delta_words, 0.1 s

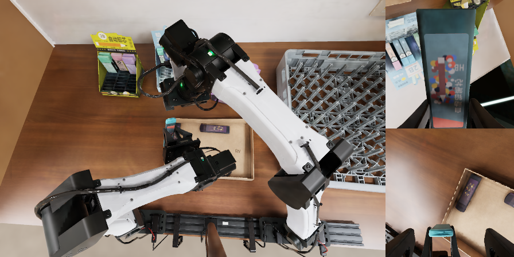R -79 491 279, -43 89 16, 87 36 33, 61. L -107 576 223, -47 29 83, -85 -40 -34, 30. Camera 750, -7 93 37, 100 7 0

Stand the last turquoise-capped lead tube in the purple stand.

R left 10 down 23 near 13 tipnear 3 ccw 1 open 1 L close 11
